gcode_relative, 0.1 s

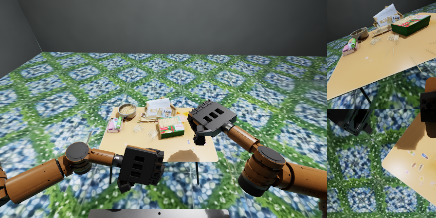R 567 -170 146, 0 0 -100, -100 9 0, 25, tips -96 -79 144, -87 -102 145, -63 -118 143, -37 -90 43, -19 -109 35. L 460 47 33, 63 1 -78, 30 -92 24, 25, tips -96 80 143, -86 101 142, -65 120 140, -37 90 43, -18 109 35. Base. Camera 94 -3 701, 76 -1 -65, 0 -100 2

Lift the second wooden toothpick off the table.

T1 G91 G1 X0.0 Y0.0 Z0.0 A0.0 B0.0 C0.0 S25.2
T2 G91 G1 X-0.9 Y0.2 Z-3.8 A2.0 B-5.0 C-5.2 S24.1
